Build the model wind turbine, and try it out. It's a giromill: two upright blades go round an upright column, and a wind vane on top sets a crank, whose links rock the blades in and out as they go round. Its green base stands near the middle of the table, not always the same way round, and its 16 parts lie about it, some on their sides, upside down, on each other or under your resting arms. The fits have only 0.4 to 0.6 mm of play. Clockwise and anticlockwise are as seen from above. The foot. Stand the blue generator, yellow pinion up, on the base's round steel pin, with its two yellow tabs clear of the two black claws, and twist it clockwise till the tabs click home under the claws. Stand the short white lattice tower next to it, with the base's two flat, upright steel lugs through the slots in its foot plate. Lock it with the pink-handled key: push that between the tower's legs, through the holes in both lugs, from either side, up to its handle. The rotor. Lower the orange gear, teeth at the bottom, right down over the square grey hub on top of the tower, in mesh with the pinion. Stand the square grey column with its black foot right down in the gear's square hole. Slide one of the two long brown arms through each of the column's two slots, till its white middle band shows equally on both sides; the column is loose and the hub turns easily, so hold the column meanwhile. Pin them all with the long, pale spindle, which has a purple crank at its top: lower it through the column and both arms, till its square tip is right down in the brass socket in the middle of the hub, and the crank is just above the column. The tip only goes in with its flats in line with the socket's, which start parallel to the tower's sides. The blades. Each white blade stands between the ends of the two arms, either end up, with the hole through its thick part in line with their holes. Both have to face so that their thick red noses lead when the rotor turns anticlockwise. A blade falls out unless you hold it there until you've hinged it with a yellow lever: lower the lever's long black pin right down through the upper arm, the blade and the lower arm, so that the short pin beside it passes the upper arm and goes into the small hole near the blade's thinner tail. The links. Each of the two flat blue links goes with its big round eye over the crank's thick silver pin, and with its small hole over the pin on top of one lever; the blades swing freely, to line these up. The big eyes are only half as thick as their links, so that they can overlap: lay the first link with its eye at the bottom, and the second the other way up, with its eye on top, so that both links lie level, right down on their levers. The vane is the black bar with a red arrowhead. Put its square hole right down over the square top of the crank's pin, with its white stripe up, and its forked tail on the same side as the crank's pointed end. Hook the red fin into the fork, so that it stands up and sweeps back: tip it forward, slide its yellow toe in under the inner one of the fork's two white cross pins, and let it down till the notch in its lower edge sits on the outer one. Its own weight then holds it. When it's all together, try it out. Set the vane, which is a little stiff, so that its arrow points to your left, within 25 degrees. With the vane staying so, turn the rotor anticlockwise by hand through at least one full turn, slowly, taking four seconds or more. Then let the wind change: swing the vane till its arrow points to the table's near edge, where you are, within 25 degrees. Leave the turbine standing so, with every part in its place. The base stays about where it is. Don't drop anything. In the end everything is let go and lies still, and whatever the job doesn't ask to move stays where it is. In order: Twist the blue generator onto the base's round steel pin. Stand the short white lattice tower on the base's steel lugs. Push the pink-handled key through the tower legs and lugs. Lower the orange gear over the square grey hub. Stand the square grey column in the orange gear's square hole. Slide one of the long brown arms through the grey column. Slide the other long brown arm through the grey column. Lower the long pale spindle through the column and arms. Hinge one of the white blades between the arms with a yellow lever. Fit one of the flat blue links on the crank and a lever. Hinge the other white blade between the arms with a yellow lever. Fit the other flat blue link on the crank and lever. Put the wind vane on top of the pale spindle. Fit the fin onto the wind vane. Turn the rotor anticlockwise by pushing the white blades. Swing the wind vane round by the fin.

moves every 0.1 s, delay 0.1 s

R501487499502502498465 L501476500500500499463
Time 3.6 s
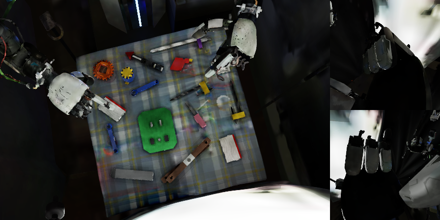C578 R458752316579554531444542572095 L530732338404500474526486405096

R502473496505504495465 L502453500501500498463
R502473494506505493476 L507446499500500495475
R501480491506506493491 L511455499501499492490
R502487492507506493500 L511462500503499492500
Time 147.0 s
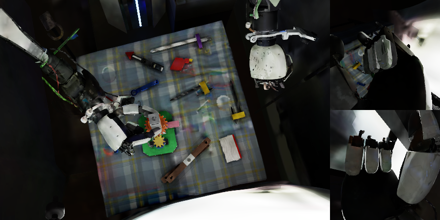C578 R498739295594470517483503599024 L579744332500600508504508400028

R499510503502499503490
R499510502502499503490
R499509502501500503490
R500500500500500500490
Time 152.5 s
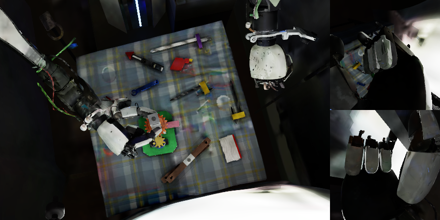C578 R498740295592471527472502596024 L579744332500600508504508400028

R500508502501500503490
R500508502
R500500500500500500490
hold
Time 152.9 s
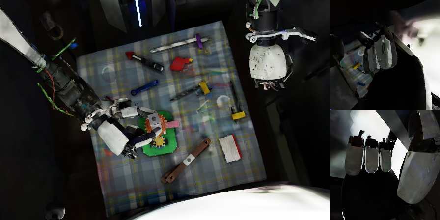C578 R498740295592471527473502596024 L579744332500600508504508400028

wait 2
R500497500
R500492500
R500491500501498503490
R500490499502497505490
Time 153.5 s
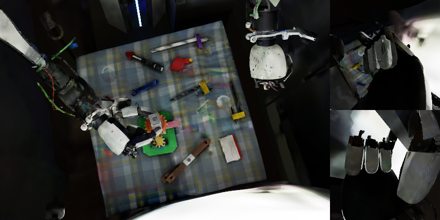C578 R499740295592473528471500596024 L579744332500600508504508400028

R500489499502496506490
R500488499503495505490
R500490498502497503490
R500492497499498502490
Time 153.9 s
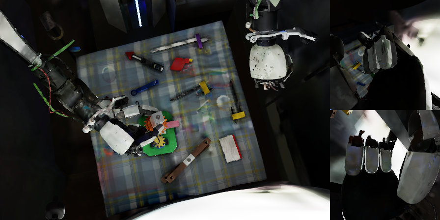C578 R499740297593481533465491593024 L579744332500600508504508400028

R500492497
R499492497
R499492497
R499492497
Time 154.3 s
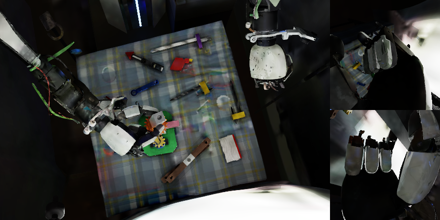C578 R499740297592482534464491593024 L579744332500600508504508400028

R499492497
R500493497
R500494498
R501495499
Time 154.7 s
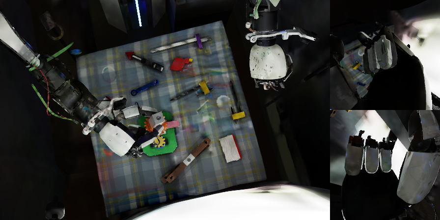C578 R499739296592483534464491593024 L579744332500600508504508400028

R501497500
hold
hold
hold
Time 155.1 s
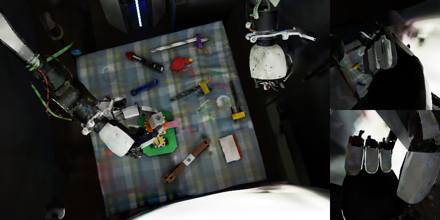C578 R499738296592482534464492593024 L579744332500600508504508400028

hold
R500501501500498500490
R500502501500496500490
R500505500
R500505499
R501505501
